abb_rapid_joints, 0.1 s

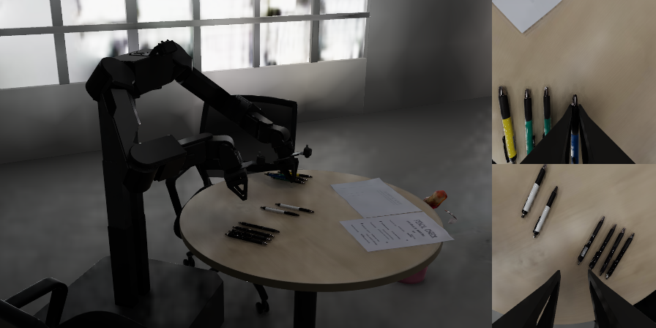R joints -51 39 74 -110 -58 -45 71, 426 -142 102, 31 13 -94, 38 -92 0, 41. L joints 41 -35 -60 89 58 37 -63, 493 207 33, 34 -9 -94, -12 -99 5, 10. Camera 993 -1665 797, -32 88 -34, 94 34 0
T_ROB_R: MoveAbsJ [-50.6,38.6,74.4,-110.2,-57.7,-45.1,70.8], vmax, fine, tool0;
T_ROB_R: g_MoveTo 41.4;
T_ROB_L: MoveAbsJ [40.6,-35.1,-59.8,88.8,57.9,36.5,-63.1], vmax, fine, tool0;
T_ROB_L: g_MoveTo 9.5;

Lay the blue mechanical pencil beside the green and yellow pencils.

T_ROB_R: MoveAbsJ [-50.5,39.4,74.3,-110.4,-58.1,-44.7,70.7], vmax, fine, tool0;
T_ROB_R: g_MoveTo 42.3;
T_ROB_L: MoveAbsJ [41.2,-35.2,-61.3,87.4,56.2,35.7,-63.1], vmax, fine, tool0;
T_ROB_L: g_MoveTo 4.1;
